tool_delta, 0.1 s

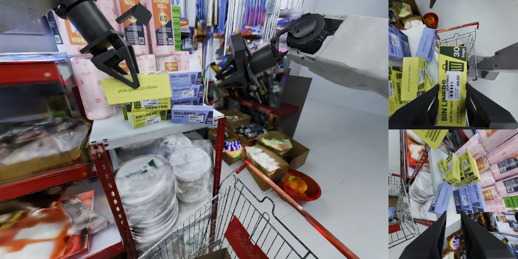R 76 79 468, -79 49 36, -14 -72 68, 29. L -131 61 358, 49 87 10, 15 3 -99, 44. Base. Camera 223, 0 45 89, 100 0 0

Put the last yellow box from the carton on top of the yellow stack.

R500500500500500500501 L504478489503497496487 B500500500
